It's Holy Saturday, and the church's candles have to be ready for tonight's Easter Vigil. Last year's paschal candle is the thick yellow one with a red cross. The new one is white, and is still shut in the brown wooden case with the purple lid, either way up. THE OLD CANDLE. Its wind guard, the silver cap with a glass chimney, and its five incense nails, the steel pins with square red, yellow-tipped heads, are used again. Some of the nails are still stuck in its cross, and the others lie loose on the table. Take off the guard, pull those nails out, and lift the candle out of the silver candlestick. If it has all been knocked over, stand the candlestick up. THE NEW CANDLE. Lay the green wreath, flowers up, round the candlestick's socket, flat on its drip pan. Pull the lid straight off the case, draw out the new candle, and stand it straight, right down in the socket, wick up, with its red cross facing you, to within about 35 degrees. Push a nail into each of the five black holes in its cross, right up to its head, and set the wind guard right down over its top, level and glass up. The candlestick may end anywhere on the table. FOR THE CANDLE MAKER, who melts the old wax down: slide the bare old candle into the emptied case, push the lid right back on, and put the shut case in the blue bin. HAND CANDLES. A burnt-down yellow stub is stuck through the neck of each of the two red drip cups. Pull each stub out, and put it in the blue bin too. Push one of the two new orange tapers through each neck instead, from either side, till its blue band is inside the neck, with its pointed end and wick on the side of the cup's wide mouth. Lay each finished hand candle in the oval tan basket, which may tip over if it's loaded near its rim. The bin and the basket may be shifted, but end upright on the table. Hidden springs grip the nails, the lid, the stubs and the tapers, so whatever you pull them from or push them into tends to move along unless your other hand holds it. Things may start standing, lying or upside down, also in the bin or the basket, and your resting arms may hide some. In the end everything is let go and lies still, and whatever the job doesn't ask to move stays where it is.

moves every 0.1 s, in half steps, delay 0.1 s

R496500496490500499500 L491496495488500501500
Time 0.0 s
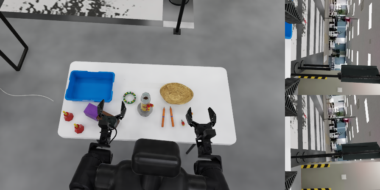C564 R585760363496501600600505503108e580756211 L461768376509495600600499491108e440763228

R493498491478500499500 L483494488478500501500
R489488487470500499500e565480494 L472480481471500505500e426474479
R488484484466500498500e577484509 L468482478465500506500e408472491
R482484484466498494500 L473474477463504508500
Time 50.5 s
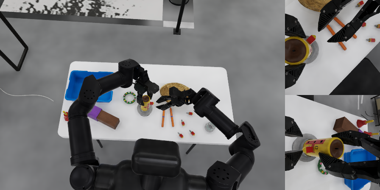C564 R527789373431572504506500600030e616727295 L510785376517597482428500431056e441696335

R488490515502496500500
R490492515500496500500
R490492515500496500500
R488492515500496500500
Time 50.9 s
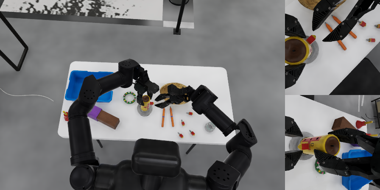C564 R525788376431572502503500600030e614727298 L510785376517597482428500431056e441696335

R493494511
R497494508
R500498504
hold
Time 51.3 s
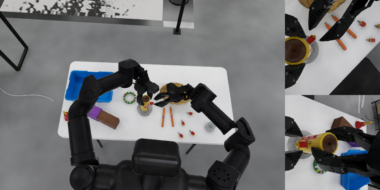C564 R524788377431572501501500600030e612727300 L510785376517597482428500431056e441696335

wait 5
R492508501502500500500
R484514502
R480518498502500502500
R488514497
R494514497
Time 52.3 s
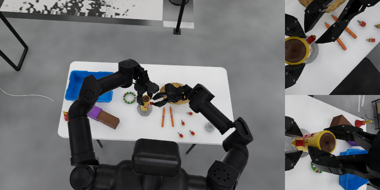C564 R521790377430571502501498600030e610728300 L510785376517597482428500431056e441696335

R492512499
R488512499
R488514499
R488514499
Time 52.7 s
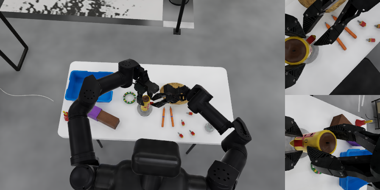C564 R520791377430571503502498600030e609729300 L510785376517597482428500431056e441696335

R492512497
R496506498502500500476
R500504500502500500476
R500502498500500500481
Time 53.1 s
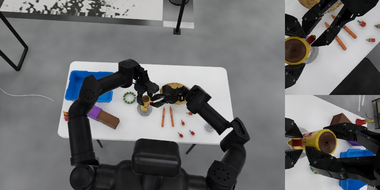C564 R518793377430571503501497600016e608730300 L510785376517597482428500431056e441696335

R500502498498500500491
R500502498498500500491
R500502498500500500491
hold
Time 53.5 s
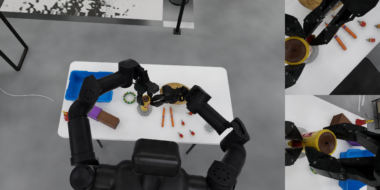C564 R518793377430571503501497600016e609730300 L510785376517597482428500431056e441697335

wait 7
R516502498
R532500498
R546502499
R548500500498504500490
R547500495500510500490
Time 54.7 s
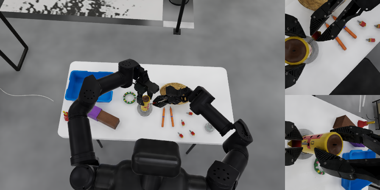C564 R526794376430572503502498600016e613729297 L510785376517597481428500431056e441697335

R549496492500516500490
R558500485500522502490
R567502482500524502490
R563504481500522500490
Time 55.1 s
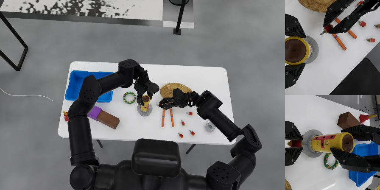C564 R537795373431571512516498599016e621728289 L510785376517597481428500431056e441697335

R560506483500522500490
R563508481500524502490
R571512478500524500490
R546506485500516500490
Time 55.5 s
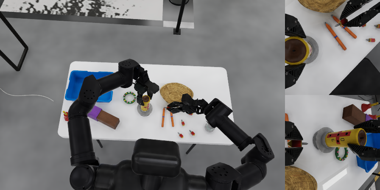C564 R550797369434571523532499595016e629725278 L510785376517597481428500431056e441697335

R544508487502516500490e519496460
R554514486502520502490e522492452
R569522478500524502490
R546514485500518500490
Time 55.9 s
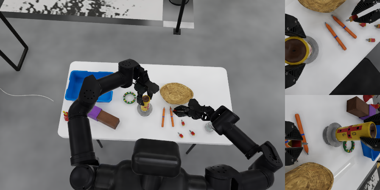C564 R561801365437571532545499589016e634723270 L510785376517597481428500431056e441697335

R544516487500516500490
R550520488500520502490
R567530482500524500490
R548520487500516500490
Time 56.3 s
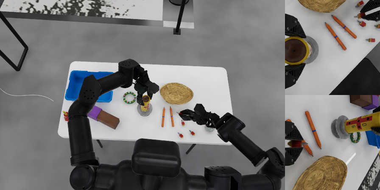C564 R570806362442571540556499583016e637719263 L510785376517597481428500431056e441697335

R546524487498514500490
R554526490500520500490
R566536484500524500490
R544526487500514500490
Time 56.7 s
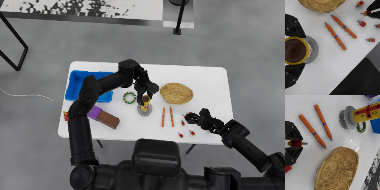C564 R580811359447571547566500575016e638717259 L510785376517597481428500431056e441697335

R536526488500512500490
R535520494502512500490
R537526490498512500490
R531520494500512500490
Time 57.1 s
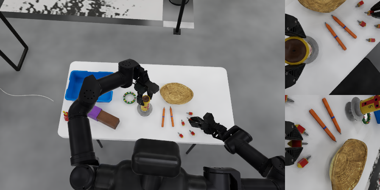C564 R587817356451571550572501570016e639716257 L510785376517597481428500431056e441697335

R522512499500508500490
R514514500
R509512505
R504512504502502500490
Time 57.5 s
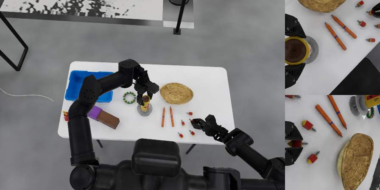C564 R590820355453571552574501567016e639717256 L510785376517597481428500431056e441697335

R502512504
R502512504
R504512504
R504508504
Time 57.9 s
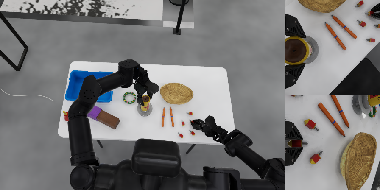C564 R590822355453571552574500567016e638719256 L510785376517597481428500431056e441697335

R502504504500502500517
R502504502500502500517
R502502502500502500514
R502498504502502500506
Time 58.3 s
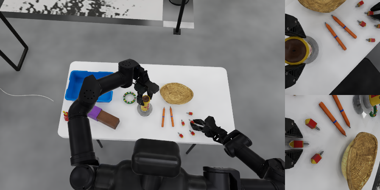C564 R590823355453571552575500567029e638720256 L510785376517597481428500431056e441697335

R501496506
R500498504
R500498504
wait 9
R505486495 L498502500500500500522
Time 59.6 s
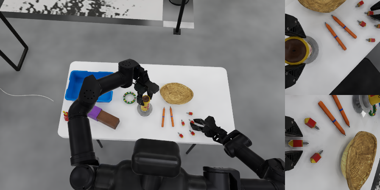C564 R590823355453571553575500566030e638719256 L510785376517597481428500431056e441697335

R509476491 L498502500500500500522
R510476487 L498500502500500500519
R508482487 L499496506502500500509
R505486489 L500496504
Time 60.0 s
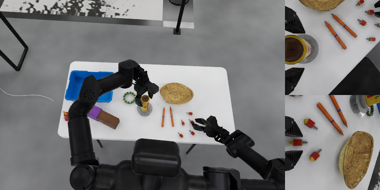C564 R592819354453570554575500566030e639715255 L509786376517597481428499431077e441697335

R505486491 L502496502
R503488490
R505488491
R505488491
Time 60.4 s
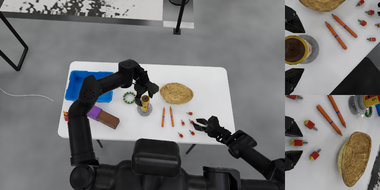C564 R593816353453570554575500566030e640712255 L509786376517597482428499431077e441697335

R503492492
R501498494
R498500496
R498502496
